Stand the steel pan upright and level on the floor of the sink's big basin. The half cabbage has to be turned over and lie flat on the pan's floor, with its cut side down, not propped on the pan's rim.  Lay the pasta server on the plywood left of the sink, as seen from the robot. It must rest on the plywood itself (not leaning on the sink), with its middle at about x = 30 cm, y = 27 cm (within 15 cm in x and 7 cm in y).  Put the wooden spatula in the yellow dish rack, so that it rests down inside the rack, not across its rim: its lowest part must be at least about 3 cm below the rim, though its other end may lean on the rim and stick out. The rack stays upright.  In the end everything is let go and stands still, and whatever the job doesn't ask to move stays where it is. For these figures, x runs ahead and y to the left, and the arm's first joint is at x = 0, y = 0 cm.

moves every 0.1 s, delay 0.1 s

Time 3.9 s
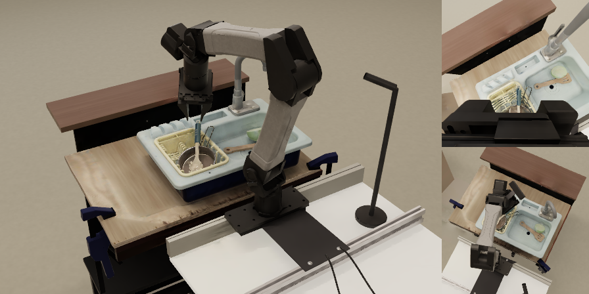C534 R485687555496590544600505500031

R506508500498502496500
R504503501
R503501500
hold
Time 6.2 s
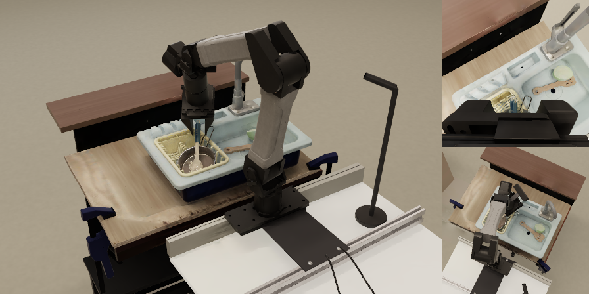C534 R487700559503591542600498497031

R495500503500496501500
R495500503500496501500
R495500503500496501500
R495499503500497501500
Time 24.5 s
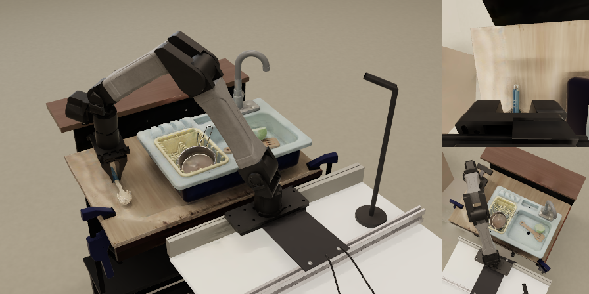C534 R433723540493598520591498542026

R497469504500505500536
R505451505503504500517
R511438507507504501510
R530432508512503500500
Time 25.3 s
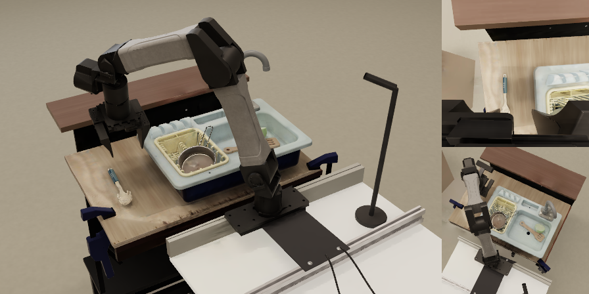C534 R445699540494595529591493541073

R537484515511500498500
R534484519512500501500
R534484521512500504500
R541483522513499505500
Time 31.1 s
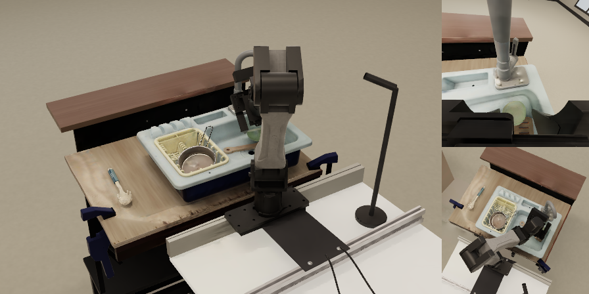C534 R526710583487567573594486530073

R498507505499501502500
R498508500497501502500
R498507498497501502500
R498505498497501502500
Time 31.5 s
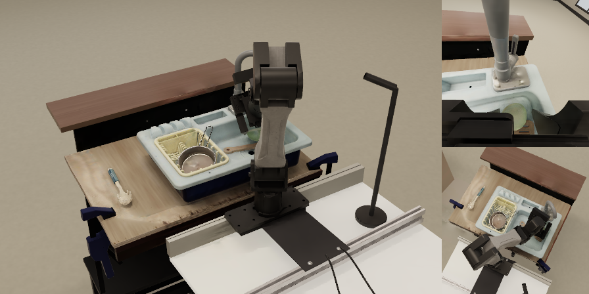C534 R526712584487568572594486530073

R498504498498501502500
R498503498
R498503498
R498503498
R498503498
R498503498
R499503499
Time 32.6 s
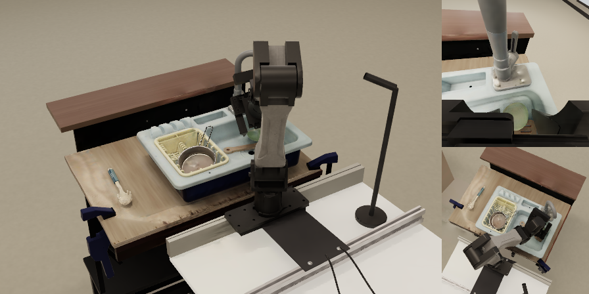C534 R525713583486569571595489529073

R500500500500500499464
R500500500500500499464
R500500500499500499477
R501500500499500499488
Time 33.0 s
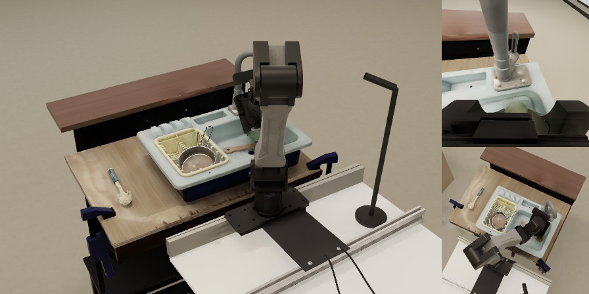C534 R525713583486569571595489530050

R501500500500500499489
R501500500500500500489
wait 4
R498488491500498499490
R494477483500495499490
R490466478498495498490
R485460479496494497490
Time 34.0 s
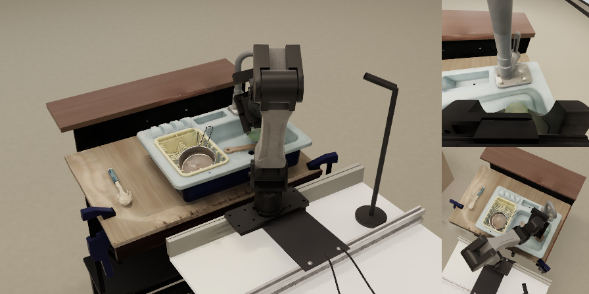C534 R524709580485569571594489531049

R475467484491495494490
R469477485486497492490
R468485484483500490490
R484496485485504491490
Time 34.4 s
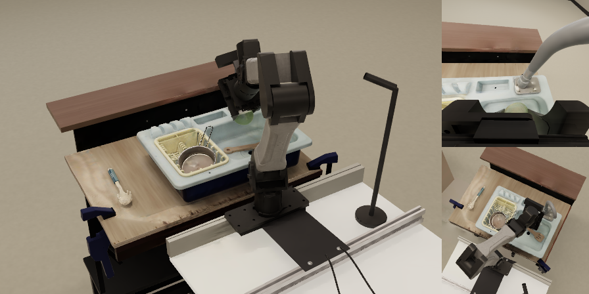C534 R513697579480572567590487542049

R487498489484506492490
R484497493482506492490
R475492499482504492490
R469490506481502494490
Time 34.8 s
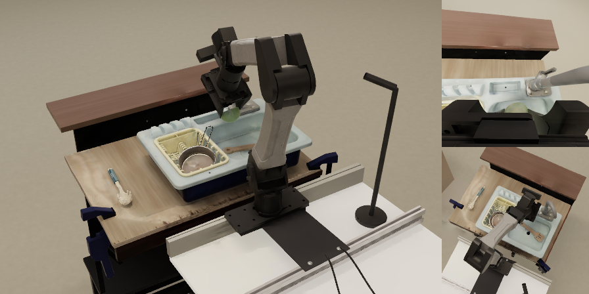C534 R504695579485582554589487544049

R473493509478503495490
R485498506481504495490
R493505506481504497490
R499509504480503499490
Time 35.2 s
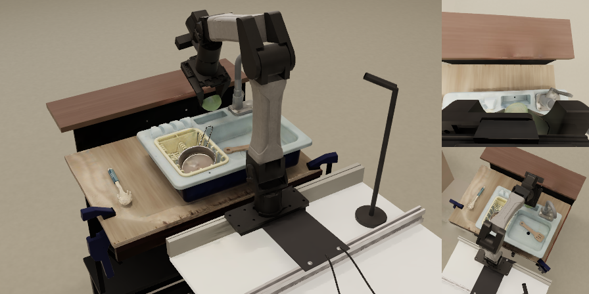C534 R493692586488591541588491547049

R498509510481502500490
R500507506486502501490
R503510498490501501490
R503511492493500501490
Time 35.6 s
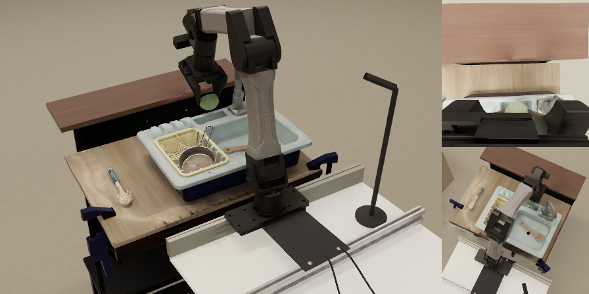C534 R492695590490596528589496546049

R502513495495500501490
R503515497496500501490
R503517497497501500490
R503518498497501500490
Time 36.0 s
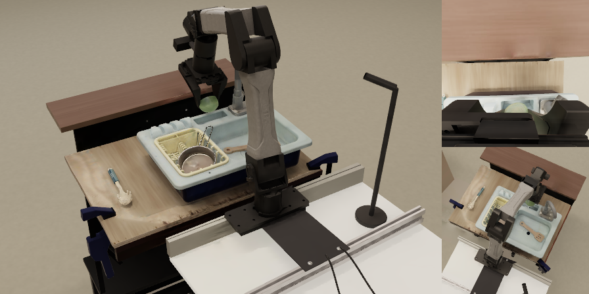C534 R491696589489596525589498546049

R503518500
R502518503
R501515504
R501512504
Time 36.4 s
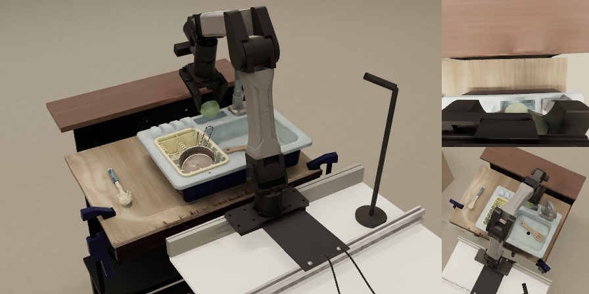C534 R492699588490597522589498546049

R501509505
R501508504
R501508503
R501508503
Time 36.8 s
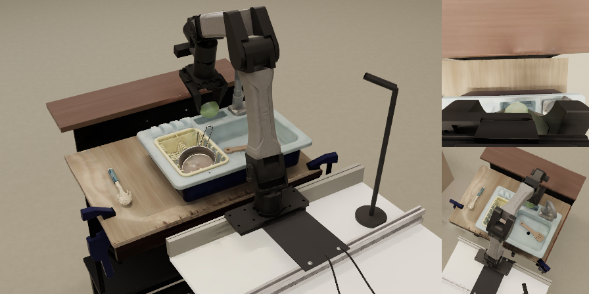C534 R492700588490597522589498546049

R501507503
R501505502
R500502502
hold
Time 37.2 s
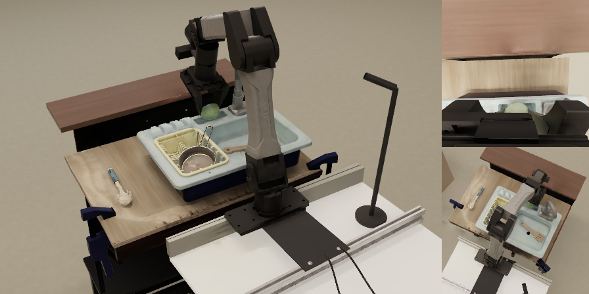C534 R492702589490597522589499545049

hold
R500501501500500501520
R500501501500500501520
R496491505501497501515
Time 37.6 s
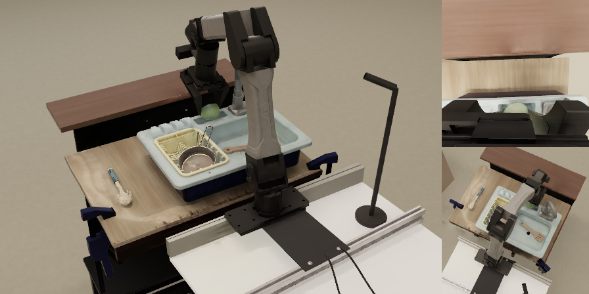C534 R492702589489597522589499545062

R494480507501493501500
R497469499500487499500
R501459489498482498500
R509461474497477495500
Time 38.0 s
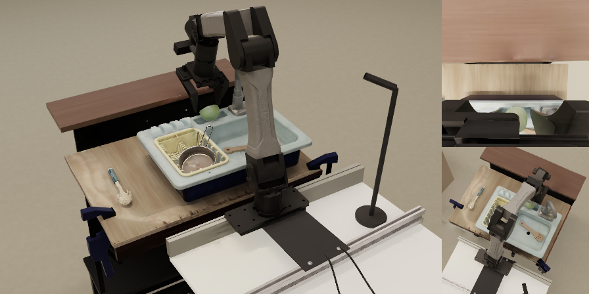C534 R491699592486596524587500550066

R515464464497473494500
R520466460500471495500
R522469459502469497500
R525479458502469499500
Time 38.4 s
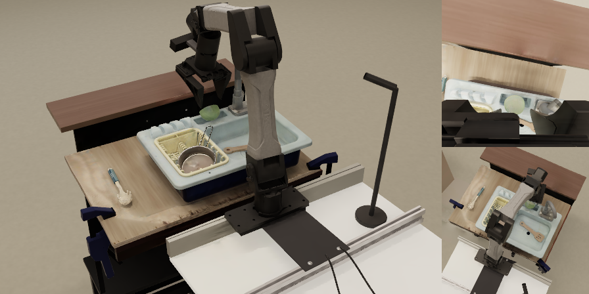C534 R495691585484596521571497570066

R526488459502469500500
R528495461502470503500
R528498464503470505500
R525499467504469508500
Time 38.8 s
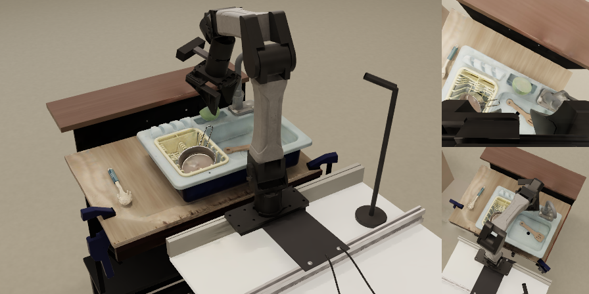C534 R502692575478596516553498585066

R523501469505469509500
R522503472505468511500
R521504473504468511500
R521505478503467512500
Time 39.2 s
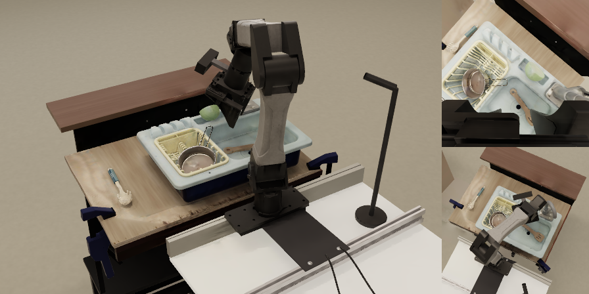C534 R512695567465593511532501595066

R521505479501467512500
R521505493500468512500
R518507503498471511500
R512504508499475509500
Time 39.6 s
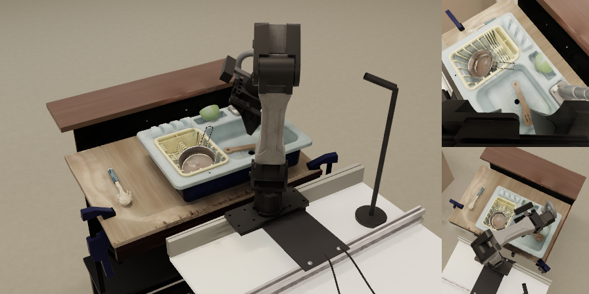C534 R521700565453588502508502600066

R507496514502480508500
R504492513503484507500
R503494511501487505500
R503495507500490504500
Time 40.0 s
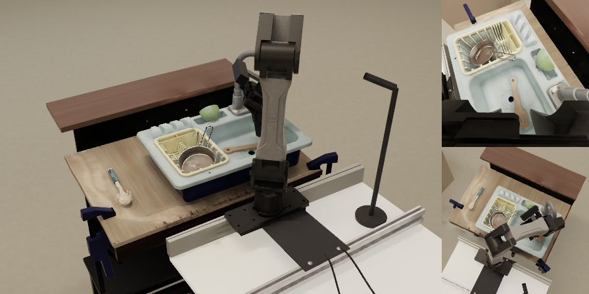C534 R525704571447584494491501600066

R501496502499493503500
R499496499499495502500
R498497497499496501500
R497498497
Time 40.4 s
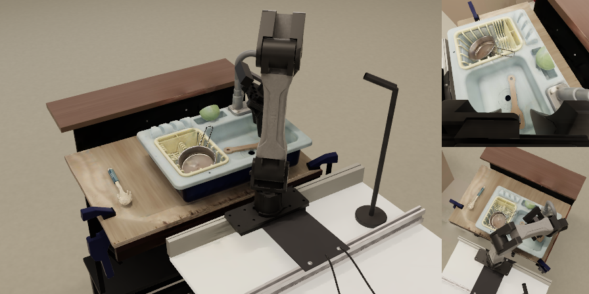C534 R525706573445583491486501599066

R497500496
R497501496
R497501496
R497500497
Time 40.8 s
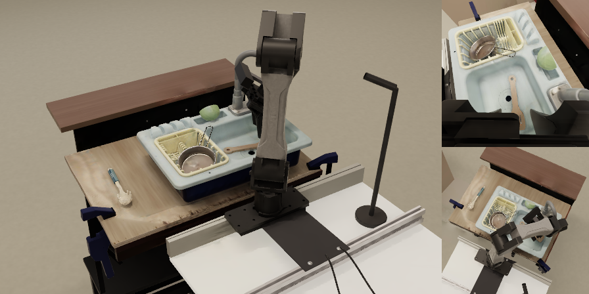C534 R525707572445583490485502599066

R497498498
R497498498
R497497498
R497497498
R498497498
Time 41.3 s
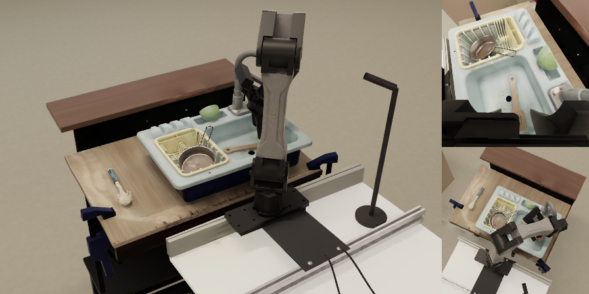C534 R525707572445583490485502599066

R499497498
R499497499
R499497499
R500497499
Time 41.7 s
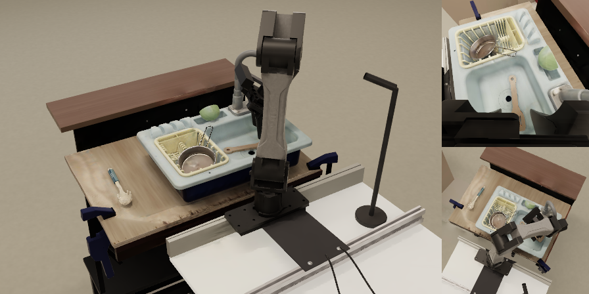C534 R525707572445583490484501599066

R500498499
R500498499
R500498499
R500498499
R500498499
R500498500
R500498501
R500498501
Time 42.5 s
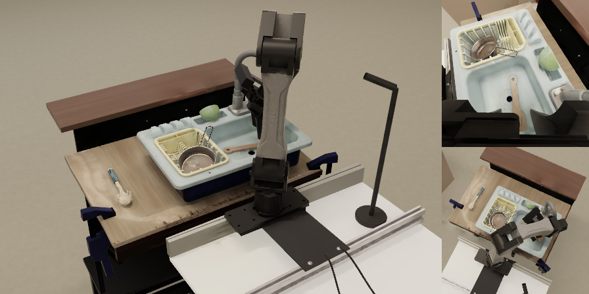C534 R525707571444582489484502599066

R500498502
R500507504502501500480
R499515506503501500480
R499519508504501500489
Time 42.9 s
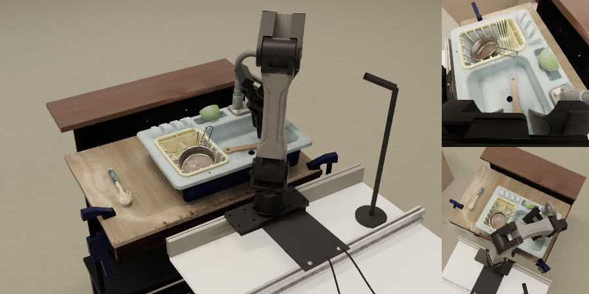C534 R525707571444582489484502599047

R498524506503501500509
R497524504
R497524503
R498523502
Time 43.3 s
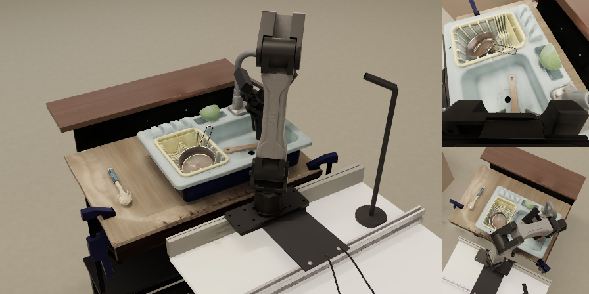C534 R525710572445583491483500599044

R498522502
R498520501
R498517498498501501500
R497515495497501501500
